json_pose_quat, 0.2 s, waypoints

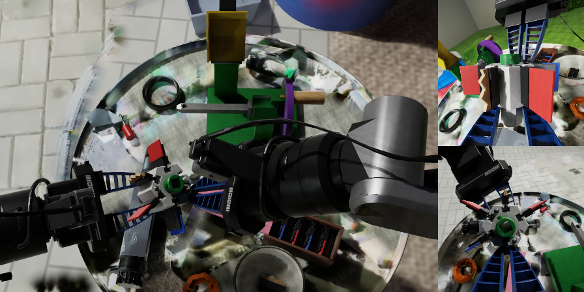R 340 70 144, 10 72 -68, 99 -15 -1, 9. L 347 138 121, 35 -90 -26, -92 -29 -26, 30. Camera 126 34 797, 41 1 -91, 3 -100 0
{"right": {"position": [0.340, 0.070, 0.144], "rotation": [0.263, -0.696, -0.598, -0.299], "gripper": 0.009}, "left": {"position": [0.347, 0.138, 0.121], "rotation": [0.272, 0.591, -0.531, 0.543], "gripper": 0.030}}

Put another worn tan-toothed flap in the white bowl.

{"right": {"position": [0.339, 0.066, 0.150], "rotation": [0.263, -0.695, -0.599, -0.298], "gripper": 0.000}, "left": {"rotation": [0.270, 0.593, -0.534, 0.538], "gripper": 0.000}}
